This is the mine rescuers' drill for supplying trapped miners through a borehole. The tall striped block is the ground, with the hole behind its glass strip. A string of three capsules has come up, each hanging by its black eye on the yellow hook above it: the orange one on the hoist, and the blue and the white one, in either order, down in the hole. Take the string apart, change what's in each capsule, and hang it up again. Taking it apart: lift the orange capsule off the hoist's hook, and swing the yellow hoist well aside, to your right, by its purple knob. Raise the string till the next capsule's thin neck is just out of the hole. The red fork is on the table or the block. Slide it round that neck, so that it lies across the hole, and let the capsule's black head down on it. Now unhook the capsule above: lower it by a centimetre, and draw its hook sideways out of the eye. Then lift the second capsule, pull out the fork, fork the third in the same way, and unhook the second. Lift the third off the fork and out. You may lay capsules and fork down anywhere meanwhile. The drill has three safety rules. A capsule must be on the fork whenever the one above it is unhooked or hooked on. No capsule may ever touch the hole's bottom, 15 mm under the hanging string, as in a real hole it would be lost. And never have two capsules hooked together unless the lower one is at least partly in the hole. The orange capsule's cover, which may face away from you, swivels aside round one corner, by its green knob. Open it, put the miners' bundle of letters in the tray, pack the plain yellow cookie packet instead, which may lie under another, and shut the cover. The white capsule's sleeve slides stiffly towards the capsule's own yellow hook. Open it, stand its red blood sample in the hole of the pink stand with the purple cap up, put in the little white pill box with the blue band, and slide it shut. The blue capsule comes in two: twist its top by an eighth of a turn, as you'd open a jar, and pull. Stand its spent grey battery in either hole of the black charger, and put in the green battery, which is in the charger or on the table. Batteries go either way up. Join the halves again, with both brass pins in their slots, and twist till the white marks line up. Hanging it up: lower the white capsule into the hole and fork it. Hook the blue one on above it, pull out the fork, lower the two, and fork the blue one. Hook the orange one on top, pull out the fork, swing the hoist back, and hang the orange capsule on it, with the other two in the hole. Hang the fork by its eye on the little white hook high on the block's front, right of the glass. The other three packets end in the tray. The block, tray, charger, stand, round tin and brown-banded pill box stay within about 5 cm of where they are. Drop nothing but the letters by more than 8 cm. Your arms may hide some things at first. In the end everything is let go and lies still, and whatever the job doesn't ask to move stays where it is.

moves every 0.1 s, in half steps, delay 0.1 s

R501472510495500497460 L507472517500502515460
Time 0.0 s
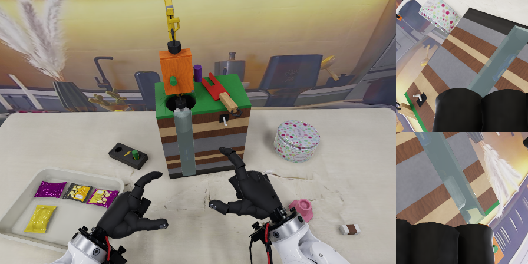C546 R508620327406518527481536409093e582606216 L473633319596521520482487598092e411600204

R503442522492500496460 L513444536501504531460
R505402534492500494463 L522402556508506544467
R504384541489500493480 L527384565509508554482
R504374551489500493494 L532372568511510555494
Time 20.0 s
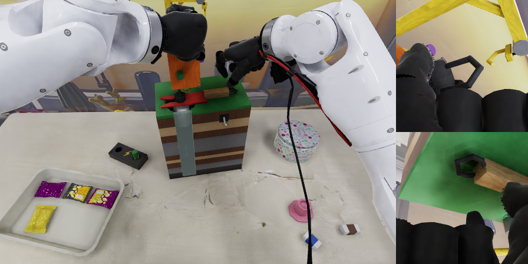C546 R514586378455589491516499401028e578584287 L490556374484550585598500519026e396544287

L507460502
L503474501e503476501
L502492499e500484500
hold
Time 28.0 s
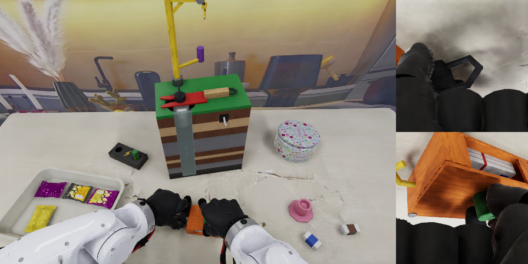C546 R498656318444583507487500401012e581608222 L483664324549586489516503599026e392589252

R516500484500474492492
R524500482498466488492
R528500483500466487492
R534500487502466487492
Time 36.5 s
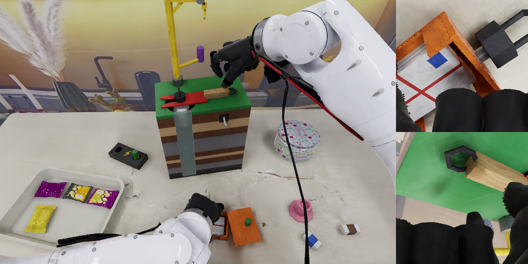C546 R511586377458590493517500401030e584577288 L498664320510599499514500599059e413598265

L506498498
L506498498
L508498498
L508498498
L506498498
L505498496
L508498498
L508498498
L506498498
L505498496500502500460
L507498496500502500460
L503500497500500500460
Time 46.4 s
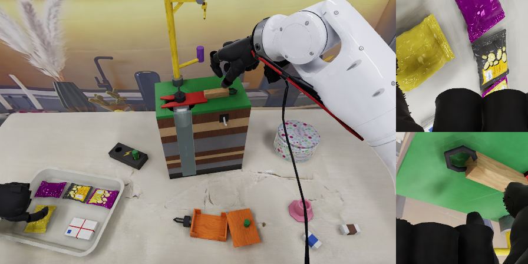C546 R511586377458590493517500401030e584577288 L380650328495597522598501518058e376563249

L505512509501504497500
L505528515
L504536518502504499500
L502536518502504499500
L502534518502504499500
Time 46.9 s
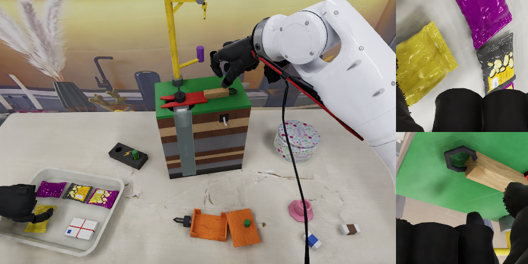C546 R511586377458590493517500401030e584577288 L381656330497597522599500515058e379568253

L501530516500504500500
L499514511
L500502508
L499498504
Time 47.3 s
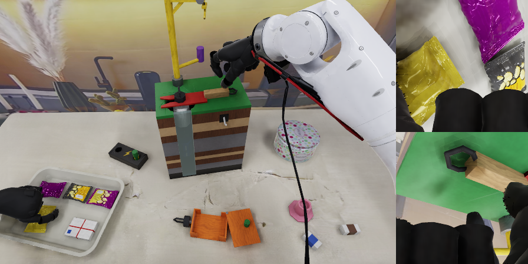C546 R511586377458590493517500401030e584577288 L380661332497598522599500513058e384572259

L503498503
L505498503
L505498503
L503498503
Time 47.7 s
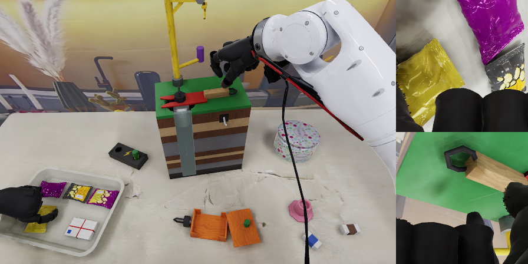C546 R511586377458590493517500401030e584577288 L380661332497597522599500513058e384572260

L503498503
L503498503
L503498503
hold
L503498503
hold
L503498503502500499460
L501498502502500499460
L501500502502500499460
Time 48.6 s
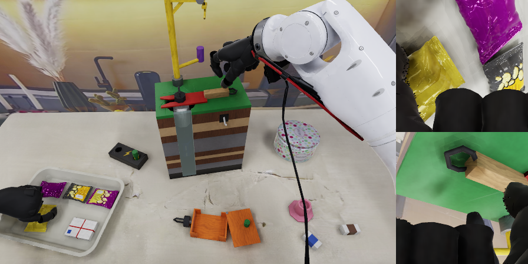C546 R511586377458590493517500401030e584577288 L381661332497597522599500513049e384572260

L501500502500500500460
L503500501499500498460
L503498501
L503498501
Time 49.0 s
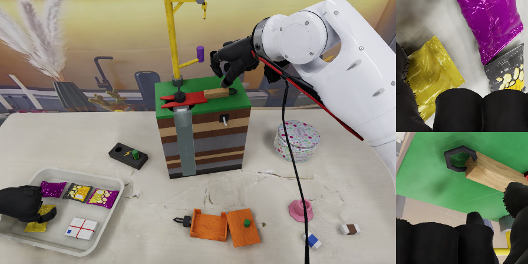C546 R511586377458590493517500401030e584577288 L380661332497597522599500513049e384572260

L503498503
L503498503
L503472503
L505444503
L525434500506494498490
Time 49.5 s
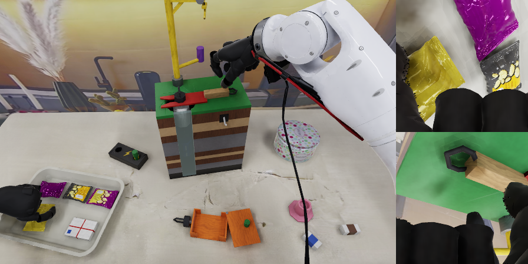C546 R511586377458590493517500401030e584577288 L380658332497598522599500514049e382570257

L554438498510488493490
L598454484512478486490
L627464479515468483490
L645472467515466483490
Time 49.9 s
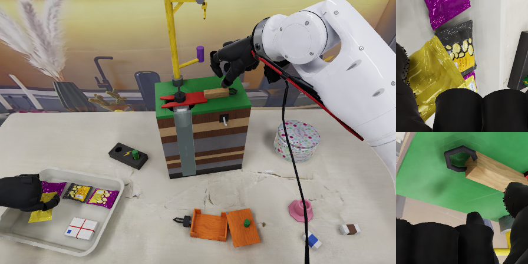C546 R511586377458590493517500401030e584577288 L391646333499595531595492530049e374559243

L645470469517466482490
L647472466514466483490
L647478466511464482490
L648484472508462485490
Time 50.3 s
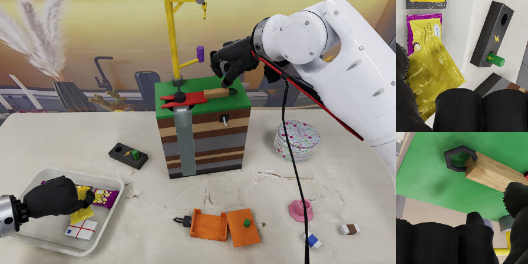C546 R511586377458590493517500401030e584577288 L418640329498591542581476554049e371549235

L647490475502460487490
L652496477498458486490
L648502478493456490490
L647512481487456492490
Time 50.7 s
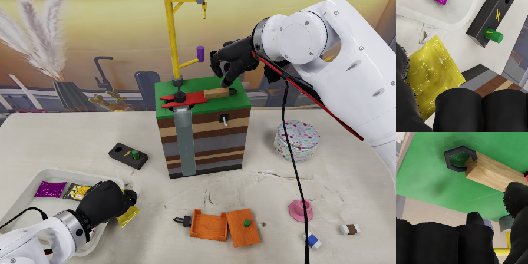C546 R511586377458590493517500401030e584577288 L445639325489590541557472577049e376564237

L644516486483456493490e621684531
L640524492479454494490e659672534
L629534491475452495490
L623534493474454498490
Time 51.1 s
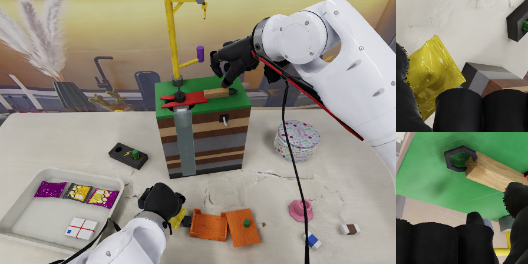C546 R511586377458590493517500401030e584577288 L473645322480595523526483595049e401597245

L620532496475456500490
L590524499483468499490
L563518499487478500490e607518494
L526512502494488502490e560510483
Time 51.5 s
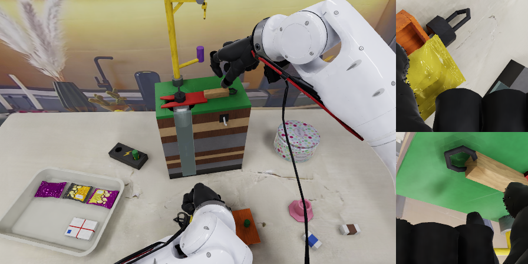C546 R511586377458590493517500401030e584577288 L494650320478598504502497600048e431610252

L508506498
L494502502
hold
hold
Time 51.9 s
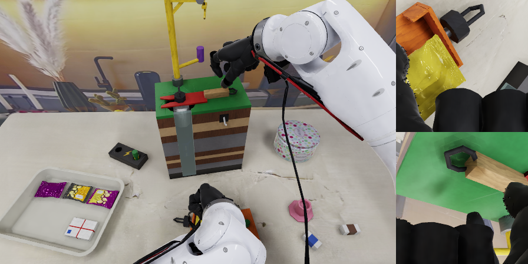C546 R511586377458590493517500401030e584577288 L497651320477597500497499600048e439611250

L495514497500502500490
L492528494500504500490
L494534494
L501530496e506506473
L501528497e512506471
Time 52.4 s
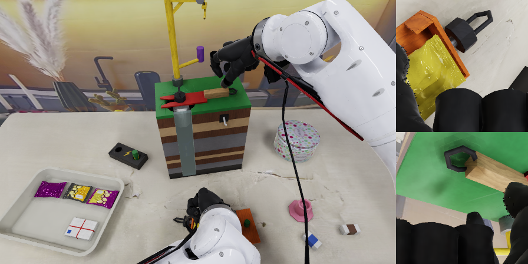C546 R511586377458590493517500401030e584577288 L496656320477597501499499600048e437611248

L501528496
L498516501
hold
hold
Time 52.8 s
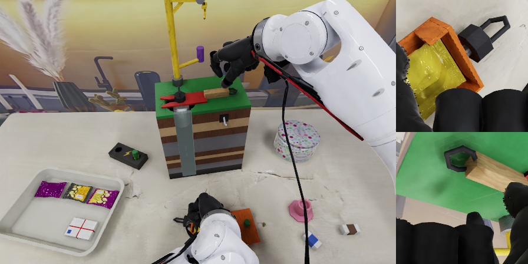C546 R511586377458590493517500401030e584577288 L496660319477597500499500600048e439612245

hold
L501498502499500498516
L500498500499500498516
L500498500500500500513
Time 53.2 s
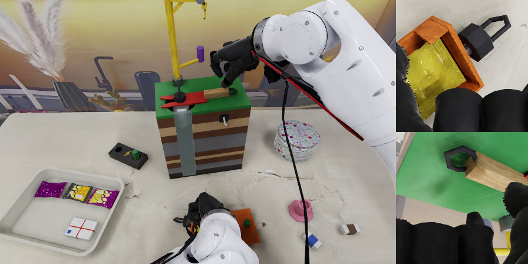C546 R511586377458590493517500401030e584577288 L496660319477597500499500600053e439612245

hold
hold
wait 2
L500474500
L500446500
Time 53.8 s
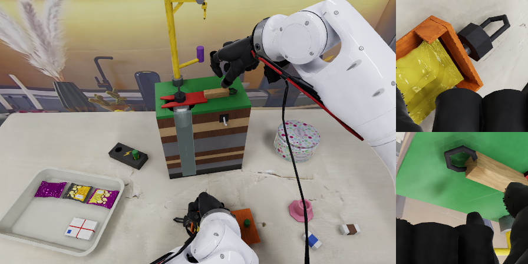C546 R511586377458590493517500401030e584577288 L496660319477597500499500600059e438612245

L492418515503502484500
L479406526504504472500e465500482
L457394537504506459500e445498471
L449390539503508449500
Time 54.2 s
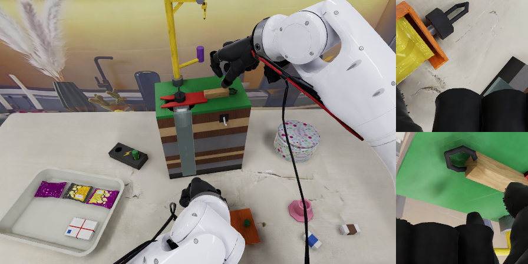C546 R511586377458590493517500401030e584577288 L494644321490600500502500600059e433612244

L437382547505508448500
L439382546505508448500
L436384550505506448500
L434384550505504448500
